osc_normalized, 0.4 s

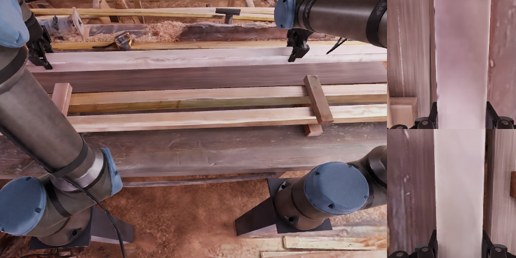R 509 -410 113, -1 -1 -100, -100 0 1, 47. L 506 445 114, 0 0 -100, 100 1 0, 51. Camera -111 0 757, 45 -5 -89, -6 -100 3

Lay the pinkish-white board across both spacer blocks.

[-0.384, -0.119, 0.264, 0.000, 0.000, 0.000, 0.83, -0.387, -0.119, 0.264, 0.000, 0.000, 0.000, 0.74]
